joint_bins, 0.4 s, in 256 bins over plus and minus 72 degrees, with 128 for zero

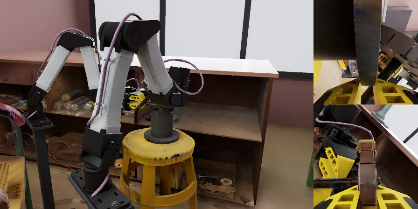R joints 15 107 46 48 -64 -52, 359 -63 213, 18 98 -10, 77 -8 63, 12. L joints -27 124 42 79 47 -89, 344 -1 157, 28 -96 -3, 2 -3 100, 13. Camera -211 -828 453, 58 76 -29, 80 -60 0

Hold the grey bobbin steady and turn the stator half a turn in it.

127 121 131 117 127 128 0 128 128 128 128 128 128 0
